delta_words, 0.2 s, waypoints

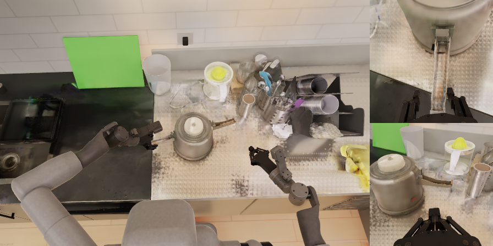R 266 1009 417, -51 26 82, 85 0 53, 0. L -164 1103 497, 45 84 32, 41 12 -90, 48. Camera 1222, -1 88 47, 100 1 0

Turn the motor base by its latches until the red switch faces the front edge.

R right 0 L left 34 up 8 away 47 tipaway 4 cw 2 tipleft 4 close 4
